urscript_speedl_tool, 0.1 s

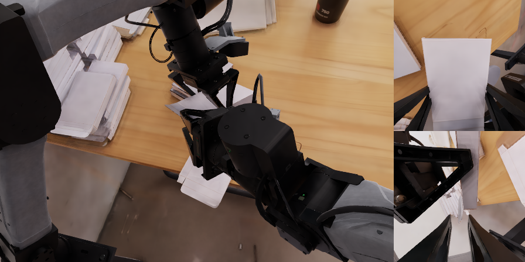R -53 401 228, -61 38 69, -3 87 -50, 31. L -17 443 298, 27 90 -34, 61 -43 -66, 86. Camera 558, -9 88 46, 100 10 0

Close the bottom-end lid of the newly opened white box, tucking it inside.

speedl(in_tool([0.009, 0.007, -0.007, 0.00, 0.02, -0.04]), a=5) # right
rq_move(197) # right
speedl(in_tool([0.000, 0.000, 0.000, 0.00, 0.00, 0.00]), a=5) # left
rq_move(39) # left
